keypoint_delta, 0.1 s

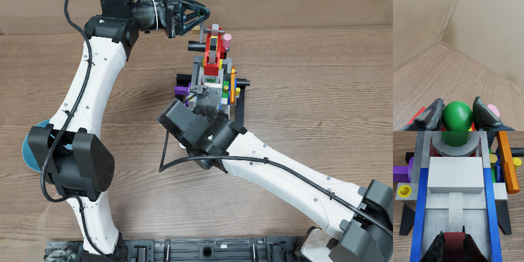R 20 599 273, 7 71 70, 100 0 -10, 12. L 7 440 447, 95 17 25, 30 -41 -86, 22. Camera 792, -1 94 35, 100 1 0

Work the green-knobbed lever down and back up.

R500500500505500499496500500 L497497487497508504501489499
